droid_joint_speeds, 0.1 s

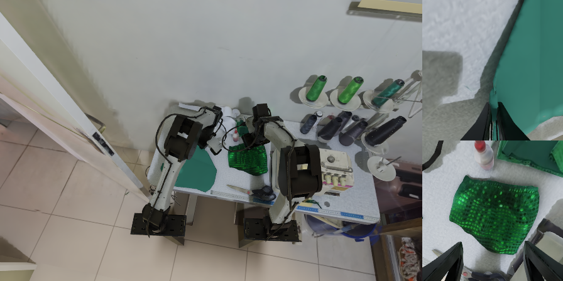R joints 9 101 67 -42 -3 -16, 357 -154 158, 22 9 -97, 42 -91 1, 62. L joints -23 143 104 -60 -7 101, 392 75 34, -11 18 -98, -81 55 19, 8. Camera -124 22 1047, 48 1 -88, 4 -100 1

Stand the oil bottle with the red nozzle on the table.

[0.01, -0.01, -0.02, 0.02, 0.01, -0.01, 0.37, -0.11, -0.06, -0.12, 0.10, -0.01, 0.22, 1.00]
